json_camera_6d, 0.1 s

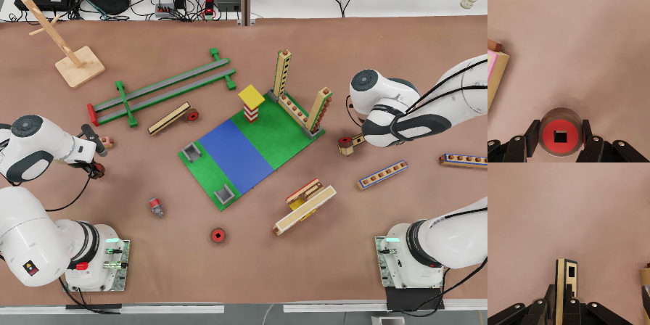R 480 -128 1087, 46 29 84, 47 72 -50, 17. L -534 25 1058, 3 35 94, 63 72 -29, 51. Camera 1036, -1 -35 -94
{"right": {"position": [0.480, -0.128, 1.087], "rotation": [0.753, -0.627, -0.198, 0.472, 0.725, -0.502], "gripper": 0.017}, "left": {"position": [-0.534, 0.025, 1.058], "rotation": [0.773, -0.600, 0.203, 0.633, 0.719, -0.286], "gripper": 0.051}}

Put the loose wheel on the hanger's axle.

{"right": {"position": [0.480, -0.128, 1.087], "rotation": [0.754, -0.627, -0.197, 0.472, 0.725, -0.502], "gripper": 0.000}, "left": {"position": [-0.535, 0.025, 1.059], "rotation": [0.774, -0.599, 0.206, 0.633, 0.720, -0.284], "gripper": 0.012}}
